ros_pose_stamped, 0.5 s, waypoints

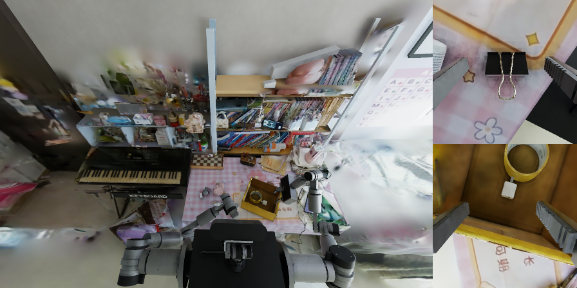R 426 -307 148, 8 35 -93, 99 -12 3, 66. L 360 -30 28, 11 -18 -98, -87 -50 0, 74. Camera -112 44 1203, 70 4 -72, 4 -100 -2
right_pose: {position: {x: 0.4263, y: -0.3066, z: 0.1484}, orientation: {x: -0.735, y: -0.653, z: -0.146, w: 0.107}}
right_gripper: {position: 0.0655}
left_pose: {position: {x: 0.3598, y: -0.0299, z: 0.0279}, orientation: {x: 0.861, y: -0.497, z: 0.094, w: 0.053}}
left_gripper: {position: 0.0735}

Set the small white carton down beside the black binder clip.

right_pose: {position: {x: 0.4264, y: -0.3066, z: 0.1486}, orientation: {x: -0.735, y: -0.653, z: -0.146, w: 0.107}}
right_gripper: {position: 0.0658}
left_pose: {position: {x: 0.3645, y: -0.0070, z: 0.0756}, orientation: {x: 0.844, y: -0.532, z: 0.060, w: 0.035}}
left_gripper: {position: 0.0797}
